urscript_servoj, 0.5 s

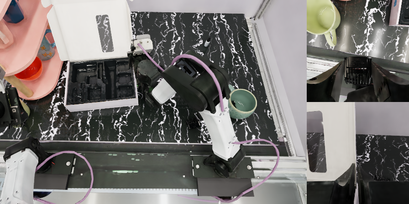R joints 45 126 54 82 29 1, 431 17 137, 95 27 14, 29 -95 -10, 2. L joints 32 32 45 -71 12 18, 117 352 167, 56 11 -82, 19 -98 0, 45. Camera -103 -67 724, 45 0 -90, 2 -100 1
servoj([0.7891, 2.2015, 0.9397, 1.4238, 0.5130, 0.0179]) # right
rq_move(249) # right
servoj([0.5625, 0.5599, 0.7921, -1.2317, 0.2034, 0.3116]) # left
rq_move(121) # left

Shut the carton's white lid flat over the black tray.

servoj([0.7989, 2.1962, 0.9160, 1.4689, 0.5184, -0.0032]) # right
rq_move(255) # right
rq_move(255) # left
